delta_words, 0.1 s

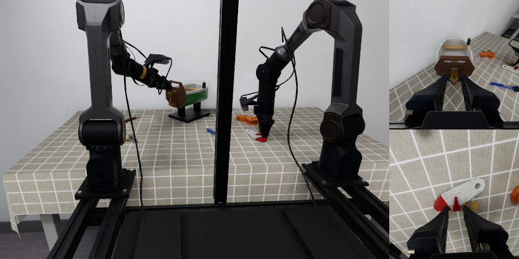R 256 350 854, 5 100 5, 7 -5 100, 30. L -115 214 995, 58 50 64, 74 -1 -67, 29. Camera 375, 0 37 93, 100 0 0

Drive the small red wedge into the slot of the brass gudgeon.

R right 0 tipaway 0 close 30 L right 0 tipaway 0 close 1
